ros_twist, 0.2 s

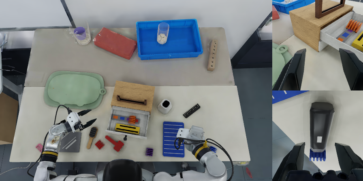R 178 -332 57, -13 -32 -94, 93 -37 -1, 43. L 294 172 123, 53 -81 -26, -84 -55 1, 45. Camera 56 -44 1085, 35 1 -94, 1 -100 -1

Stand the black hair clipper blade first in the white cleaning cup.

right_twist: {linear: {x: -0.002, y: -0.006, z: -0.032}, angular: {x: 0.00, y: -0.02, z: 0.01}}
right_gripper: {position: 0.050}
left_twist: {linear: {x: 0.000, y: 0.000, z: 0.000}, angular: {x: 0.00, y: 0.00, z: 0.00}}
left_gripper: {position: 0.046}
